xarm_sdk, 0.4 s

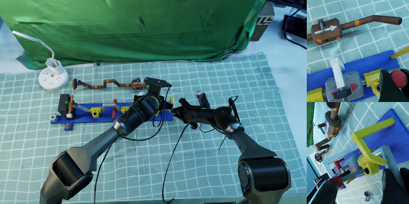R 388 -143 87, 39 64 -66, -54 -43 -73, 14. L 422 -63 144, 54 -20 -82, -30 -95 3, 17. Camera 48 -27 902, 43 -3 -90, -3 -100 2
right.set_servo_cartesian([388.2, -143.4, 86.9, -132.4, 10.3, -40.6])
right.set_gripper_position(123)
left.set_servo_cartesian([421.7, -63.4, 144.0, 177.6, -35.0, -16.0])
left.set_gripper_position(149)

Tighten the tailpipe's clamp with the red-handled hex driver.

right.set_servo_cartesian([387.1, -140.1, 87.7, -132.1, 10.6, -40.0])
right.set_gripper_position(0)
left.set_servo_cartesian([420.3, -63.4, 141.6, 178.3, -33.4, -16.4])
left.set_gripper_position(20)
